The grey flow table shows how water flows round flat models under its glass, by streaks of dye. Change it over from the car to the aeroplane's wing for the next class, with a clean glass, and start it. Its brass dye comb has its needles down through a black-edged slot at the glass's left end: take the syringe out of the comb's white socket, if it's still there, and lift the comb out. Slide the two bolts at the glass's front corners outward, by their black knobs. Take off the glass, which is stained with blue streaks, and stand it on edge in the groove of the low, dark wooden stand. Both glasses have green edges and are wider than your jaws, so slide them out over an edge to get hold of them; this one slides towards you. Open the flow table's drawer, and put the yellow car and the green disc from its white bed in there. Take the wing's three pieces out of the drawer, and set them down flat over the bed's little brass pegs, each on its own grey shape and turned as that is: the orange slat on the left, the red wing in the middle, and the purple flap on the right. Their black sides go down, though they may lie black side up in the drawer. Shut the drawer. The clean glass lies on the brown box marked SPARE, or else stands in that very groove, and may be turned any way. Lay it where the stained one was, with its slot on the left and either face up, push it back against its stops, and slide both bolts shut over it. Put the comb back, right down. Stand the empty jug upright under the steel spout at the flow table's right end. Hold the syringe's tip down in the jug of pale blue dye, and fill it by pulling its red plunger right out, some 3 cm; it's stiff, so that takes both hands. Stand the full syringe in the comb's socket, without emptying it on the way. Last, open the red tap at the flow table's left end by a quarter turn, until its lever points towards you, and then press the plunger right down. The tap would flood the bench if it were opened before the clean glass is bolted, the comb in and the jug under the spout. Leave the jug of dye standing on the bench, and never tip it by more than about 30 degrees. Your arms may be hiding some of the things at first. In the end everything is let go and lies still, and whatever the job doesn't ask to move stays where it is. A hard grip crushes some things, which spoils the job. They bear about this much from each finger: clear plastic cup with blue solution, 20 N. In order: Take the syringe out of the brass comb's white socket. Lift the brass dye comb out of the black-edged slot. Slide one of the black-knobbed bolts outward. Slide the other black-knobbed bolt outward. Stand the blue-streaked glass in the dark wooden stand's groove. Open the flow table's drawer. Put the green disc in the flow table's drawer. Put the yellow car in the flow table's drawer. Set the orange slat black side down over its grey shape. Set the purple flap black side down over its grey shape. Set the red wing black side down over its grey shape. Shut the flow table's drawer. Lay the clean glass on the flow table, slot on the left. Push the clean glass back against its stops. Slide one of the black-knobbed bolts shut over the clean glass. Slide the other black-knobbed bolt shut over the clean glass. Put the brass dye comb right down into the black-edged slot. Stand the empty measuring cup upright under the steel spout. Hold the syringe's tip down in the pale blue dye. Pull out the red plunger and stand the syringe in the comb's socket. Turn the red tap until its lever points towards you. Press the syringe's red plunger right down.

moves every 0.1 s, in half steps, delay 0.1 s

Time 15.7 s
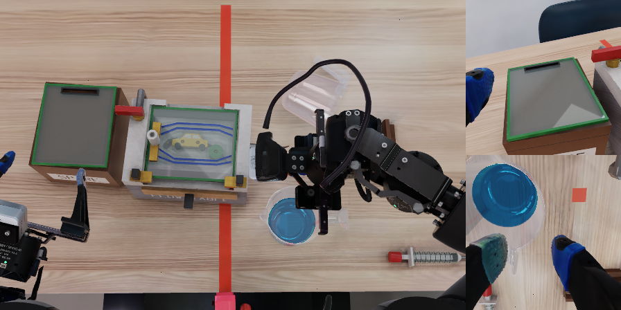C573 R528691292485599501502499600031e579632260 L440673298523501597597512477091e441647202

R445482525499500518500
R429476531501500524500
R451482520501500518500
R451482518501500518500
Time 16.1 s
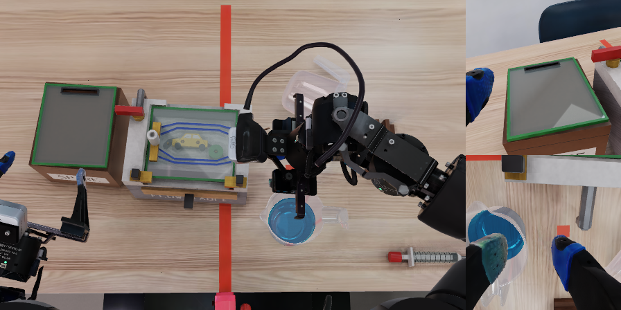C573 R516687297471596502503499600031e575633265 L440673298523501597597512477091e441647202

R443482523501500520500
R427476528501500526500
R451484516501500518500
R451484516499500516500
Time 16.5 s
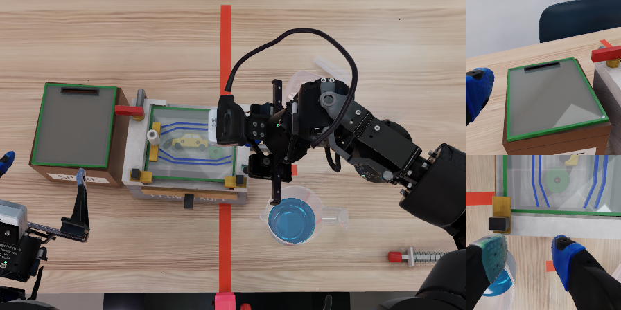C573 R506684301458591503504499600031e571635268 L440673298523501597597512477091e441647202

R441482521499502518500e473498525
R425476526501502524500e465498530
R451486516501500514500
R453490516501500512500
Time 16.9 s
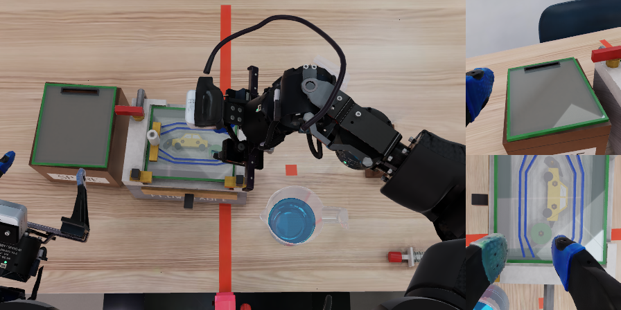C573 R495680306446584503505500600031e566635272 L440673298523501597597512477091e441647202

R447490519501500514500
R441486519501500516500
R465492514500500510500
R473494511500500508500
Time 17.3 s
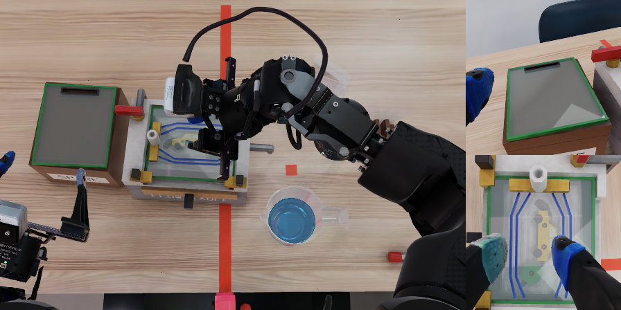C573 R486679309439579503506501600031e561637274 L440673298523501597597512477091e441647202

R475496511500500506500
R478496509
R480500505500500504500
R482506505
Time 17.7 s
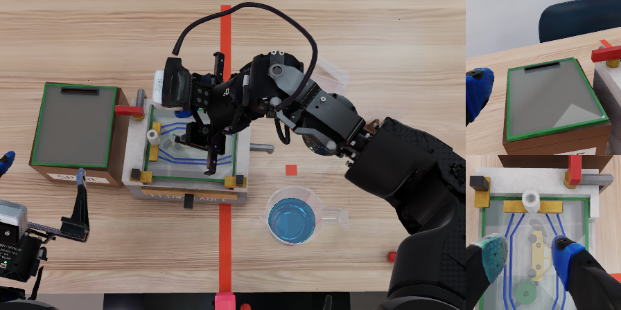C573 R481678310436577503506501600031e558637276 L440673298523501597597512477091e441647202

R486506503e492494506
R490508500e494494506
R492512500
R490514500
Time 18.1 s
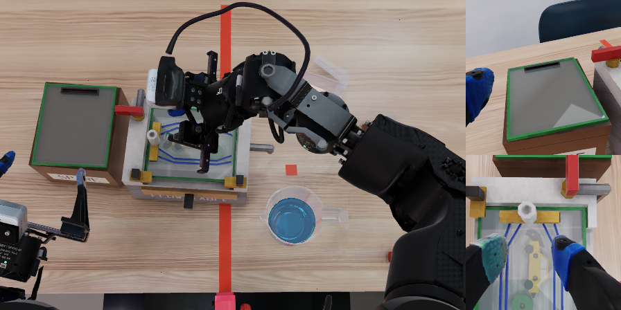C573 R479679311435576504507501600031e556637277 L440673298523501597597512477091e441647202

R490514498
R492514498
R496510498
R498508496
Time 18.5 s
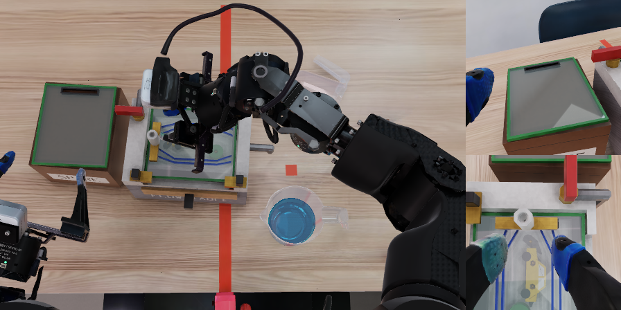C573 R477680312435576504507500600031e554637277 L440673298523501597597512477091e441647202

R500506496
R500504498
R500504498
R500504498
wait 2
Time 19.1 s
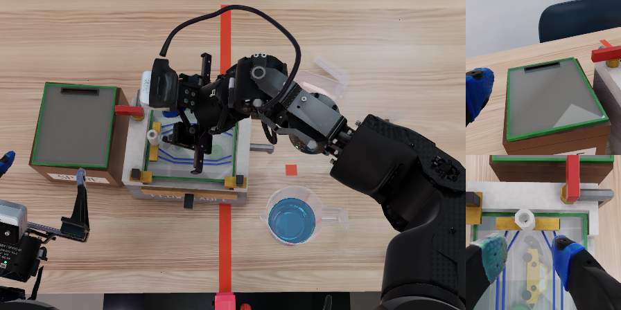C573 R477681311435576504506501600031e554637277 L440673298523501597597512477091e441647202

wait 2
R494510494
R490518490
R485522489
R484520493
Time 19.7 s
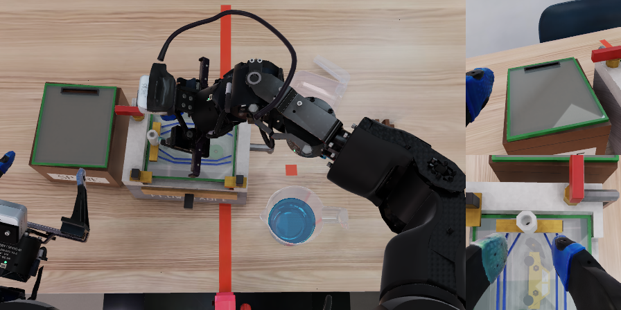C573 R476683311436576504507500600031e553638277 L440673298523501597597512477091e441647202

R488514497
R490510498
R492510500
R490512500
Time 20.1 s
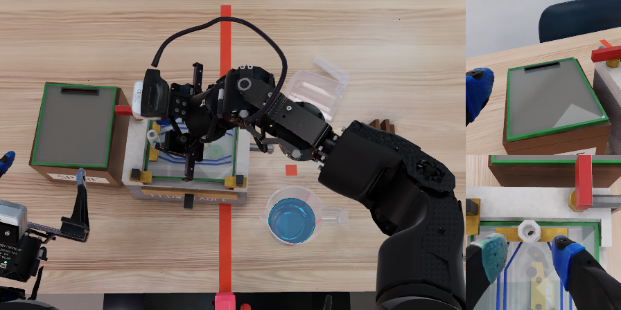C573 R474686310435576504507500600031e551639276 L440673298523501597597512477091e441647202

R488512499
R488512499
R492508496
R498504498500500500492
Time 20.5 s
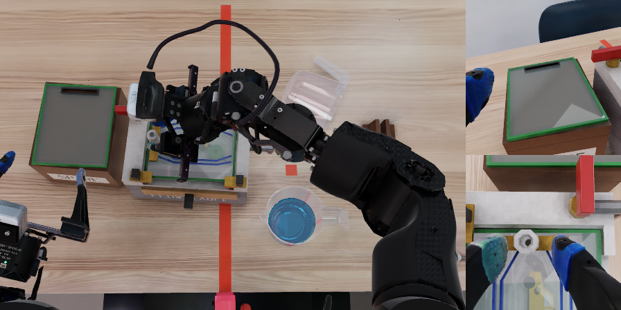C573 R472688311436576504507500600031e549640277 L440673298523501597597512477091e441647202

R500500498500498500492
R500498500500498500484
R500498500500500500485
R498498498500500500487
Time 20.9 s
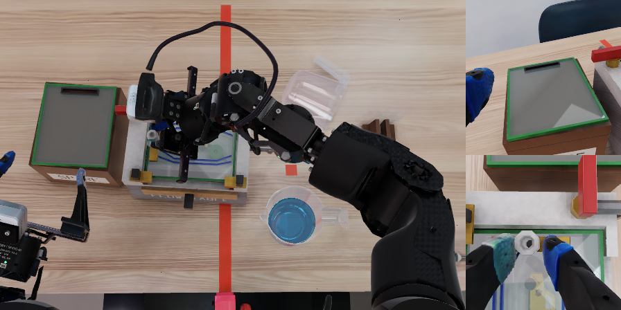C573 R472689310436576504507501600017e549640277 L440673298523501597597512477091e441647202

R500500500500500500490
R500498500500500502494
R500498500500500500494
R500500500500500500494
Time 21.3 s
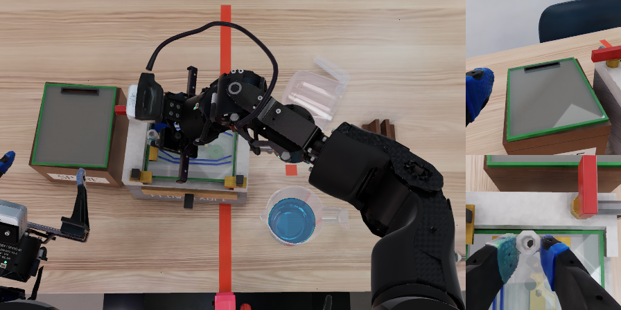C573 R472688310436576504507501600015e549640277 L440673298523501597597512477091e441647202

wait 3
R500480500
R500460500
R500448498
R502450498502498502490
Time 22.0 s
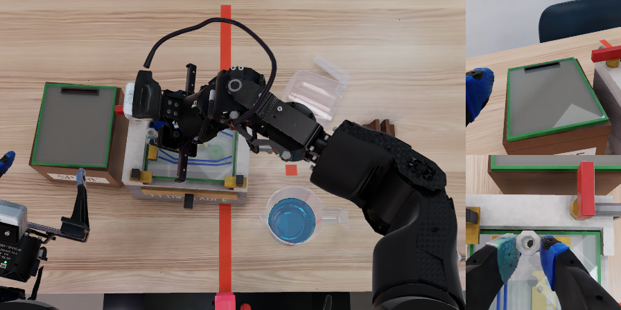C573 R472685310436577504507500600015e549639277 L440673298523501597597512477091e441647202

R512462495506498500490
R522470499510498496490
R546472494516496491490
R561466487521494489490
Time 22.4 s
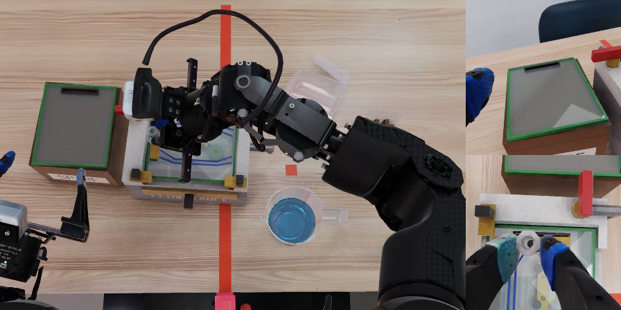C573 R474678308438578505504496600015e553637277 L440673298523501597597512477091e441647202

R548476494516498491490
R554486497515498489490
R564488495519494487490
R576488490521492485490
